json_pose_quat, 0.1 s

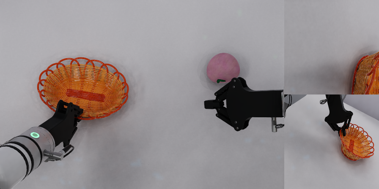R 379 -77 97, 11 80 -59, 89 18 42, 0. L 352 166 35, 64 -22 -73, 74 -5 67, 7. Camera 105 10 781, 38 5 -93, 12 -99 0
{"right": {"position": [0.379, -0.077, 0.097], "rotation": [0.195, -0.490, -0.743, -0.411], "gripper": 0.000}, "left": {"position": [0.352, 0.166, 0.035], "rotation": [0.316, 0.703, 0.611, 0.183], "gripper": 0.007}}

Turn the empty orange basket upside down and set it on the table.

{"left": {"position": [0.350, 0.166, 0.046], "rotation": [0.315, 0.722, 0.592, 0.172], "gripper": 0.000}}
